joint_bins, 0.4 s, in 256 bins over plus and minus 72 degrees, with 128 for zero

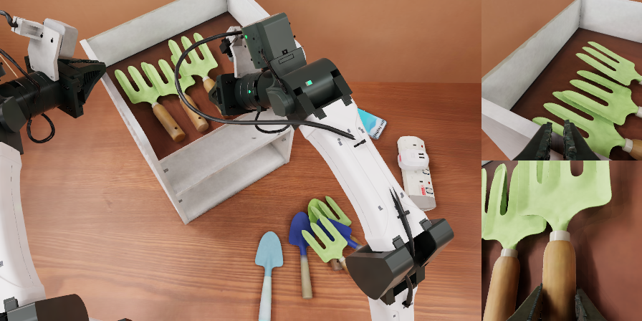R joints 34 120 139 -60 -18 17, 426 85 341, 42 65 -64, 51 -75 -43, 21. L joints 20 90 104 -48 46 26, 420 284 414, 80 -46 -39, -51 -86 -1, 7. Camera 4 7 861, 48 5 -87, 4 -100 -3

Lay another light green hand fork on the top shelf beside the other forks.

128 128 128 129 127 128 97 128 128 128 128 128 128 17
